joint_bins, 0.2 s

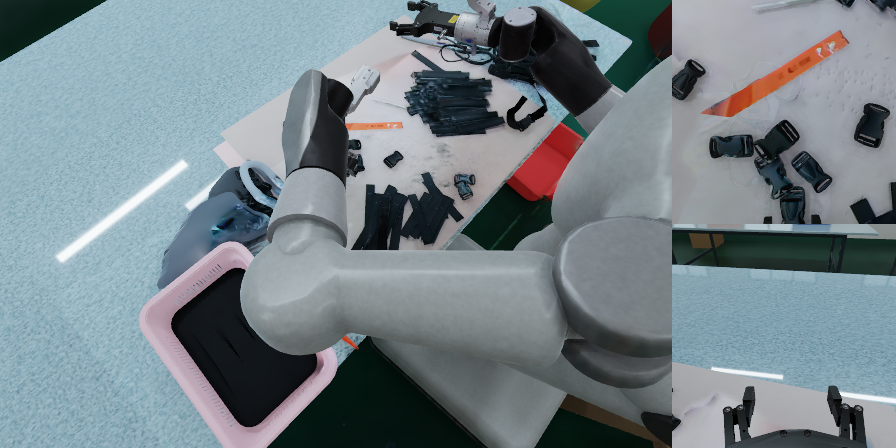R joints 2 8 3 -102 5 29 8, 570 -222 166, 95 16 -27, 16 -99 1, 69. L joints -72 32 93 -81 -33 54 -42, 449 110 38, 6 -20 -98, -96 -28 -1, 38. Camera 126 444 795, 28 -28 -92, -71 -70 0

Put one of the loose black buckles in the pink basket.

128 128 128 128 128 128 128 255 133 125 128 134 129 124 131 132
